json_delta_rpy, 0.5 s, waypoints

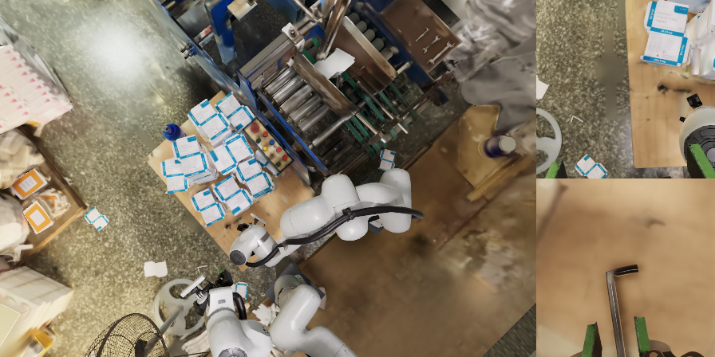R 345 193 38, 8 -28 -96, -96 -29 0, 30. L 342 387 475, 46 1 -89, -3 -100 -3, 88. Camera 380 50 1466, 5 -6 -100, -74 -68 0

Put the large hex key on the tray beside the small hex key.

{"right": {"position": {"x": 4.8, "y": -16.6, "z": -21.9}, "rotation": {"roll": -0.1, "pitch": -0.1, "yaw": -0.4}, "grip": 0.31}}
